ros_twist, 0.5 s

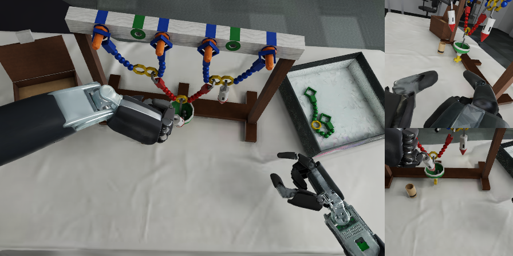R 336 -225 151, 42 89 -19, 90 -37 25, 38, tips 9 12 127, 9 79 144, -2 35 87, -18 32 83, -36 29 82. L 415 9 218, 41 -62 -67, -87 -49 -8, 3, tips -8 19 126, -4 56 141, 4 33 85, 21 31 80, 37 31 78. Camera 154 1 757, 40 -7 -91, -1 -100 7

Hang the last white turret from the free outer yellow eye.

right_twist: {linear: {x: 0.053, y: 0.126, z: 0.021}, angular: {x: 0.06, y: -0.07, z: 0.97}}
right_gripper: {position: 0.040}
right_thumb: {thumb_x: 0.000, thumb_y: 0.000, thumb_z: 0.000}
right_index: {index_x: 0.000, index_y: 0.000, index_z: 0.000}
right_middle: {middle_x: 0.000, middle_y: 0.000, middle_z: 0.000}
right_ring: {ring_x: 0.000, ring_y: 0.000, ring_z: 0.000}
right_little: {little_x: 0.000, little_y: 0.000, little_z: 0.000}
left_twist: {linear: {x: -0.085, y: -0.057, z: -0.017}, angular: {x: -0.04, y: -0.45, z: -0.39}}
left_gripper: {position: 0.000}
left_thumb: {thumb_x: 0.000, thumb_y: 0.000, thumb_z: 0.000}
left_index: {index_x: 0.000, index_y: 0.000, index_z: 0.000}
left_middle: {middle_x: 0.000, middle_y: 0.000, middle_z: 0.000}
left_ring: {ring_x: 0.000, ring_y: 0.000, ring_z: 0.000}
left_little: {little_x: 0.000, little_y: 0.000, little_z: 0.000}
